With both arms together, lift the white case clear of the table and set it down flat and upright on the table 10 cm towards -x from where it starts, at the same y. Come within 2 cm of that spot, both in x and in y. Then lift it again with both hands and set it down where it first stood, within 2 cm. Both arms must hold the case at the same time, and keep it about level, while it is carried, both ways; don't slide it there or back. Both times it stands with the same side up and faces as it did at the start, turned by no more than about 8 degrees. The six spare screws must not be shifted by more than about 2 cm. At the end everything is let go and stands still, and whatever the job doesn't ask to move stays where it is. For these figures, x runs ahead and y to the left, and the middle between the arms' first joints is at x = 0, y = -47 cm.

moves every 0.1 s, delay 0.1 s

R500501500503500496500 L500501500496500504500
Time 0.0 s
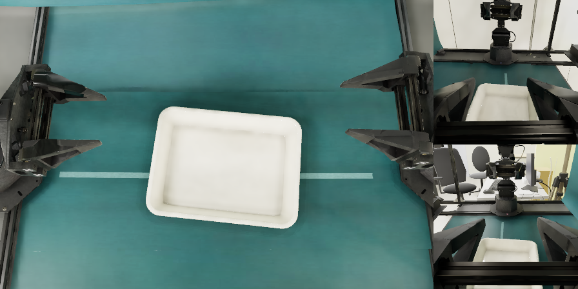C574 R542620300400494501501500600061 L457626299600500500500498400061

R500502500507500491500 L500501500493500508500
R499501500511500488500 L501500500490499512500
R498498499513499486500 L502498500488498513500
R498500499514498485500 L503500500486497514500
R498503498514497485500 L504501501486497514500
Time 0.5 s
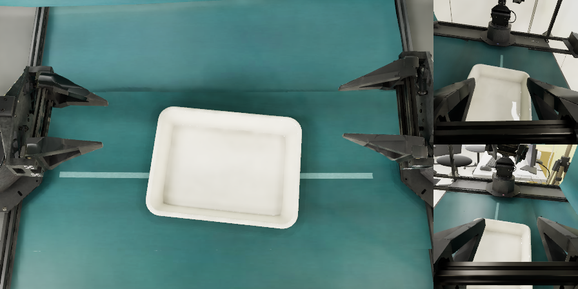C574 R542623300401514500498485599061 L457629299598519500504482402061

R497506498514496485500 L505504501487496515500
R497507498513495485500 L506506501487495515500
R496510498512494484500 L506509502487494515500
R496511498512494484500 L507510502488494515500
R495512498511494485500 L507510502488493515500
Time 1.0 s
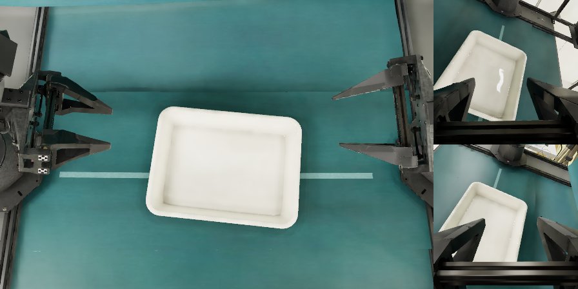C574 R541630298407536498485467593061 L458635299591541501517465408061

R495513499512494485500 L508511502488492515500
R495515498512492485500 L508513502489492515500
R495516496512491485500 L508514502490492515500
R494518496511491485500 L508515502490491514500
R494518496511490485500 L509515502490490514500
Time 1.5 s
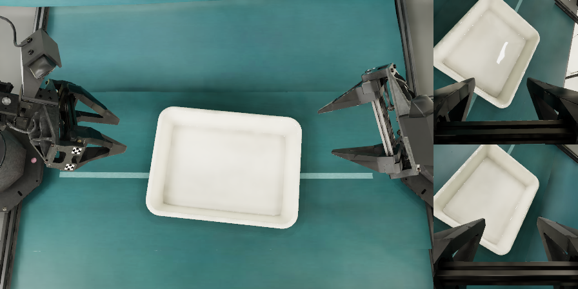C574 R540641297421561497463456581061 L460645299576565501540454421061

R494519496510489485500 L509515503491490514500
R494519496510489486500 L509516502491490514500
R494519496509488486500 L509516502491489514500
R494520496509488486500 L509516502492488514500
R494520496508488485500 L509518503492488514500
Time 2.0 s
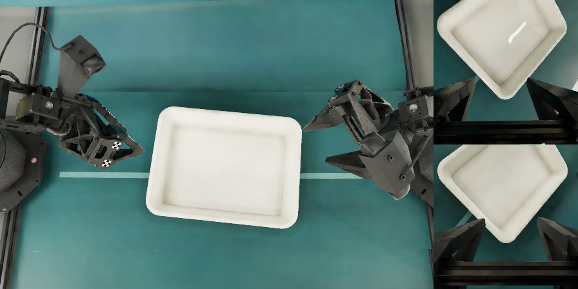C574 R538652295439579496438456565061 L463655299557582501564456437061

R494520497508487485500 L509517503493488514500
R495520497508486485500 L508517503494487514500
R494520497507487486500 L508516502494487514500
R495519497506487486500 L508516502495487514500
R494518497505486486500 L507516502496487514500
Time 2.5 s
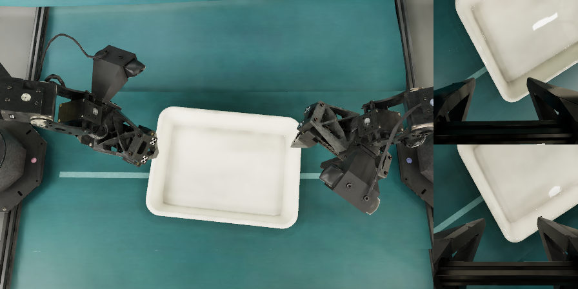C574 R537663294460591496418466547061 L464665300537593501583467454061

R495517498505486485500 L507515502496486514500
R495516497504487486500 L506513503497487513500
R496508498502491491500 L505506502498491508500
R497506499502492493500 L505504502499492507500
R497506499502492493500 L505504502499492507500
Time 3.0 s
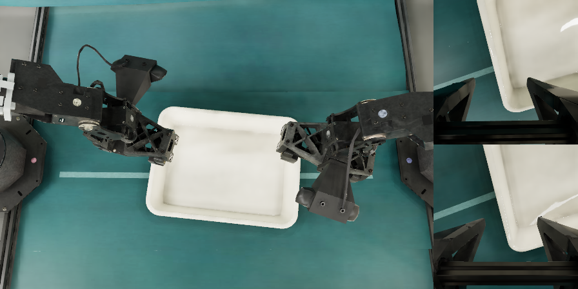C574 R537673293481598497406482529061 L466673300517599501595484472061

R496505499502492493500 L505503502499492506500
R496503499501493494500 L504501502500494504500
R497501499501493495500 L504500502500494504500
R497502499501494495500 L503500502500494505500
R498502499500494495500 L503500502500494505500
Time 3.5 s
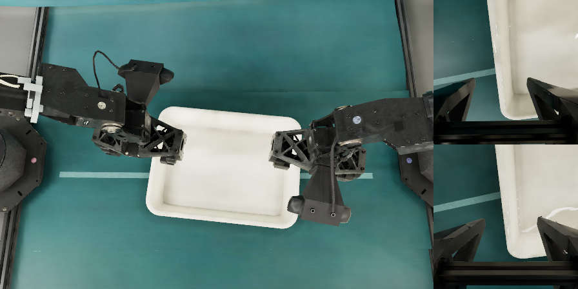C574 R536677292493600498402493518061 L466677300505600501598495483061

R497500499500494496500 L503499502500494504500
R497499500500495496500 L504498502500495503500
R497497500500497498500 L504496502500497501500
R497495500 L503494502
R497494500 L503493503
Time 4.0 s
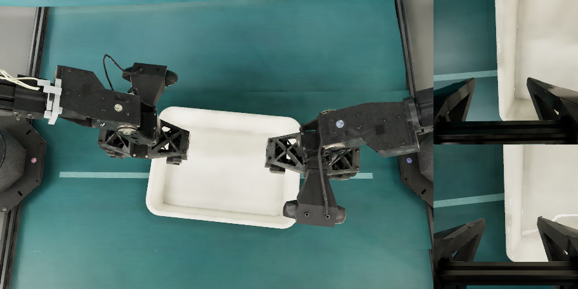C574 R537679292501600499401501512061 L466680299498600500599502489061

R496494500 L504492502
R496494500 L504493502
R497494500 L504493501
R497494500 L504493502
R497494500 L504492502
R497494500 L504492503
R497494500 L503493501
R498494500 L502494501
R497494500 L502494501
R497494500 L502494501
R497494500 L502494501
R498494500 L502494501
R497494500 L502494501
R497494500 L502494501
R497494500 L502494500
R497494500 L502494501
R498494500 L502494500
R497502500 L503502501
R498511500 L503511501
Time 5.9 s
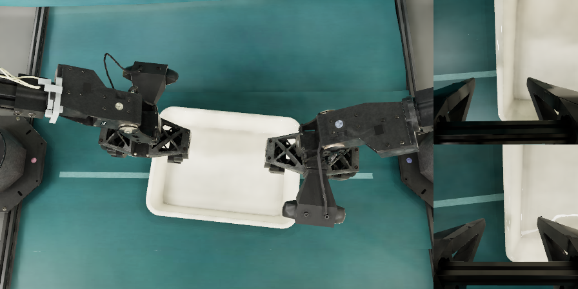C574 R536680292500600499401501512061 L466679300498600500599502489061

R499520500 L501521501
R502526500 L498527501
R502524500500499500489 L498525501500499500489
R502520499500499500489 L497522501500500500489
R501513500500499501486 L496515501500500501486
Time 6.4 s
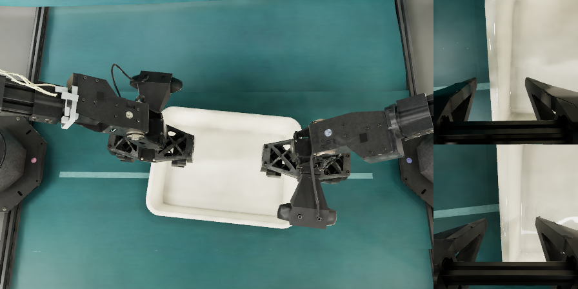C574 R535690292500600499401500512051 L468690300500600500599501489052

R502508499500499500491 L497510501500500501491
R501503500500499500460 L498504501500500500460
R502500500500499500460 L496502500500499500460
R502498499500499500471 L496500501500499500471
R500497500500500501484 L498499500500500500484
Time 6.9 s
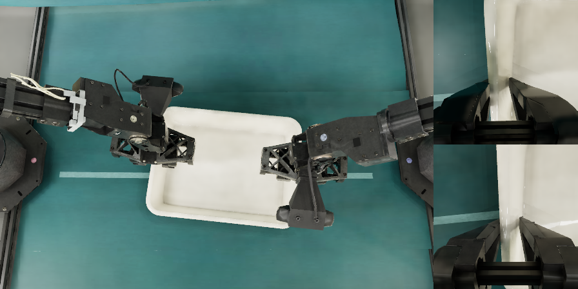C574 R536693292500600499401500511017 L468692300499600500599501490018

R500497500499500501484 L498499501500500500484
R500497500499500501484 L498499501500500500484
R500487500 L497489500
R500476500 L497478501
R500462500 L498464501
R501453500 L499455500
R501457500 L499459501
R500463500 L499465501
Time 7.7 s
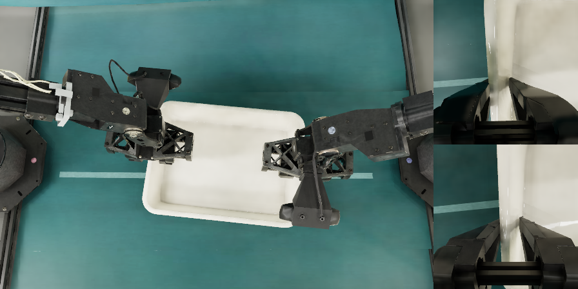C574 R536682292500600499401500511017 L467681300499600500599501490018

R501479500 L499481502
R501490500 L498492502
R500494501 L499497502
R501495500 L499497501
R501494501 L498497502
R501494501 L498497502
R501494501 L499496502
R501494501 L498497501
R501494500 L499496502
R500495501 L499496502
R500495501 L498497501
R500495501 L498497502
R501495500 L498497502
R501495500 L499496501
R500495500 L498497502
R501496500 L498497502
R500495500 L498497501
R500495500 L498497501
R500495500 L498497501
R500495487 L498497488
R500495473 L498497475
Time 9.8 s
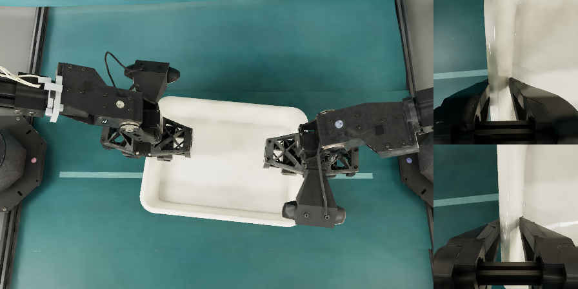C574 R536678292500600499401500511017 L468678300499600500599501490018

R500498461 L497498462
R499499456 L497500458
R499501460 L497500463
R499509463 L497507465
R499514464 L496512467
